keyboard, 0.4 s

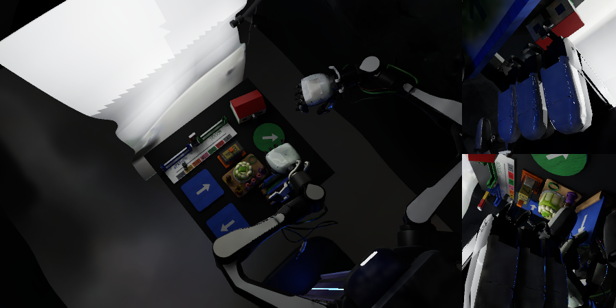R 267 1231 507, -4 79 -61, 100 1 -6, 25, tips 40 97 67, 43 46 72, 23 74 5, 38 72 -9, 49 71 -26. L 186 1282 335, 48 81 34, -60 1 80, 6, tips 35 -88 71, 34 -55 72, 17 -76 7, 31 -76 -4, 42 -79 -24. Camera 1392, 0 96 28, 100 0 0

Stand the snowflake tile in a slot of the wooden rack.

R> z5 L> f5 x6
